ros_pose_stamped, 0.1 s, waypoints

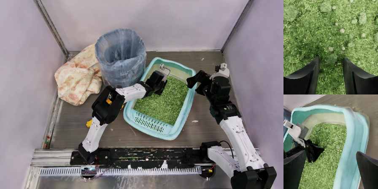R 320 -250 249, 93 9 -36, -9 -89 -44, 87. L 415 -85 38, 60 -43 -67, -58 -81 0, 38. Camera -154 28 978, 49 0 -87, -1 -100 0
right_pose: {position: {x: 0.3197, y: -0.2501, z: 0.2494}, orientation: {x: -0.809, y: 0.163, z: -0.540, w: 0.165}}
right_gripper: {position: 0.0870}
left_pose: {position: {x: 0.4154, y: -0.0846, z: 0.0380}, orientation: {x: 0.869, y: -0.281, z: 0.387, w: 0.124}}
left_gripper: {position: 0.0381}

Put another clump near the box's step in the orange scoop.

right_pose: {position: {x: 0.3199, y: -0.2503, z: 0.2498}, orientation: {x: -0.809, y: 0.164, z: -0.541, w: 0.165}}
left_pose: {position: {x: 0.4136, y: -0.0830, z: 0.0222}, orientation: {x: 0.873, y: -0.284, z: 0.379, w: 0.119}}
left_gripper: {position: 0.0257}
